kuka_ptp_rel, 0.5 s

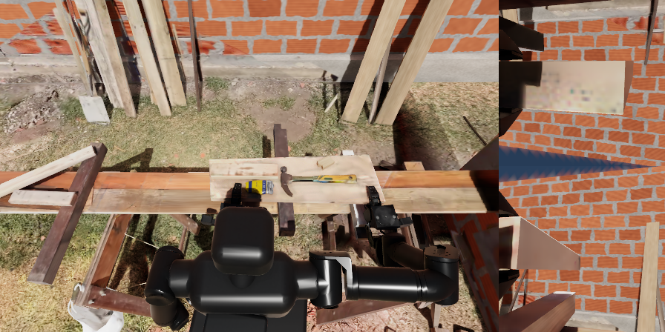R joints -23 -101 79 -111 -178 -7 61, 410 -502 140, 99 11 12, 12 1 -99, 46. L joints 17 13 -46 -122 77 -39 10, 419 46 136, 99 -10 11, -11 1 99, 47. Camera -179 -38 1210, 55 3 -83, 2 -100 -2

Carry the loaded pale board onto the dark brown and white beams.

R: PTP_REL {A1 -8.42, A2 1.25, A3 7.11, A4 7.56, A5 1.29, A6 6.62, A7 -1.31}
R: GRIP(0.5)
L: PTP_REL {A1 -5.17, A2 -2.22, A3 -5.81, A4 5.32, A5 -1.35, A6 -5.29, A7 1.71}
L: GRIP(4.7)
